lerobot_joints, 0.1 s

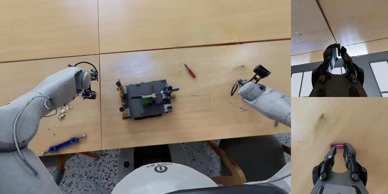R joints 14 -30 -59 -77 68 30 -15, 447 -590 33, 42 -46 -78, -74 -67 0, 23. L joints -20 -62 61 -73 137 -14 16, 569 312 89, 43 4 -90, 15 98 12, 9. Camera 238 32 909, 20 -2 -98, -9 -100 0
{"right_j1.pos": 13.6, "right_j2.pos": -29.7, "right_j3.pos": -59.0, "right_j4.pos": -77.4, "right_j5.pos": 67.7, "right_j6.pos": 30.1, "right_j7.pos": -14.8, "right_grip.pos": 19, "left_j1.pos": -19.7, "left_j2.pos": -62.5, "left_j3.pos": 61.2, "left_j4.pos": -73.2, "left_j5.pos": 136.9, "left_j6.pos": -13.7, "left_j7.pos": 16.5, "left_grip.pos": 7}

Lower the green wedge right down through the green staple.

{"right_j1.pos": 13.6, "right_j2.pos": -29.7, "right_j3.pos": -59.0, "right_j4.pos": -77.4, "right_j5.pos": 67.7, "right_j6.pos": 30.1, "right_j7.pos": -14.8, "right_grip.pos": 0, "left_j1.pos": -22.3, "left_j2.pos": -62.7, "left_j3.pos": 61.9, "left_j4.pos": -75.1, "left_j5.pos": 144.1, "left_j6.pos": -9.6, "left_j7.pos": 21.2, "left_grip.pos": 0}
